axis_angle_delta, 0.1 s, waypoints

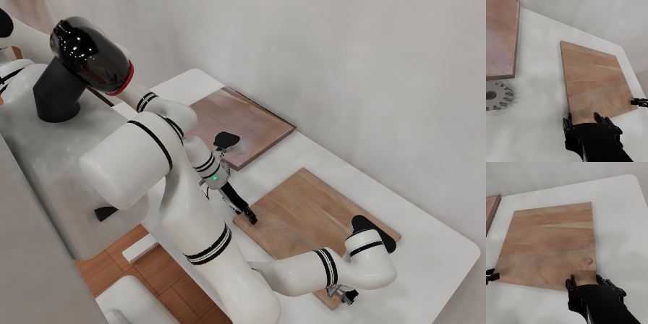R 295 -426 31, 25 18 -95, -2 -98 -19, 59. L 308 -132 36, 25 -43 -87, -17 -90 40, 59. Camera -174 -562 894, 52 47 -71, 68 -73 1

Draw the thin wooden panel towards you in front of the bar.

right position: -3.1 2.7 -0.3; rotation: 0.60 0.76 0.26 3.8
left position: -3.3 0.1 0.4; rotation: 0.19 0.98 -0.02 3.3
